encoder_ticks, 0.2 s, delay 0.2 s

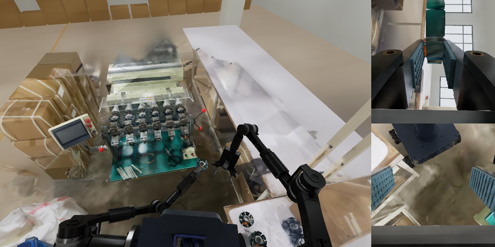R joints -2 81 -32 109 104 -126, 447 -186 253, -37 21 -91, 48 88 0, 84. L joints 54 73 -68 90 38 129, 529 -59 186, 79 -61 -4, 3 -2 100, 21. Camera -83 11 1297, 68 4 -73, 7 -100 1
2031,2965,1679,3292,3227,613,84,2660,2876,1273,3070,2481,3513,21

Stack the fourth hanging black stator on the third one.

2031,2965,1679,3292,3227,613,84,2725,2840,1122,3238,2406,3494,0
